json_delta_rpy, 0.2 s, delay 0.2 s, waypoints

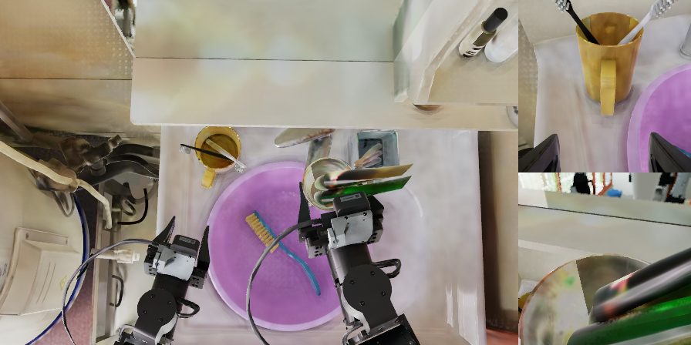R 415 -92 304, 95 23 -22, 24 -97 2, 72. L 367 129 109, 92 -21 -32, -25 -97 -7, 57. Camera 290 -2 1139, 17 1 -99, 1 -100 -1

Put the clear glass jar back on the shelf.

{"right": {"position": {"x": 13.5, "y": 78.1, "z": 75.8}, "rotation": {"roll": 1.1, "pitch": 0.7, "yaw": -10.2}, "grip": 0.66}, "left": {"position": {"x": 0.0, "y": -0.3, "z": 0.1}, "rotation": {"roll": 0.0, "pitch": 0.4, "yaw": -0.5}, "grip": 0.59}}
